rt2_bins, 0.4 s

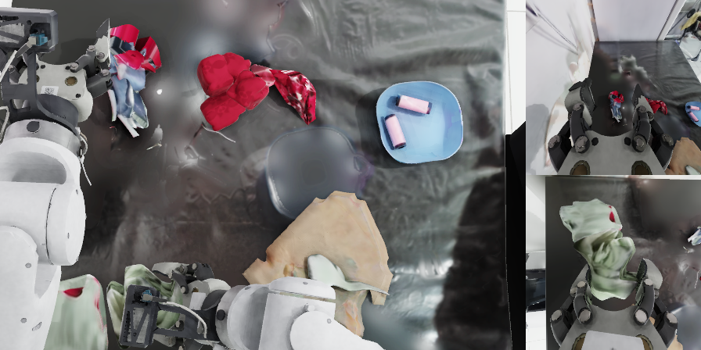R 292 127 86, 12 72 -68, 99 -7 10, 79. L 569 221 318, 95 2 -32, 2 -100 0, 65. Camera 224 -12 1129, 23 1 -97, 6 -100 0

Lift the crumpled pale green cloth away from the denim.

0 98 92 99 108 127 126 173 128 128 128 128 128 128 116
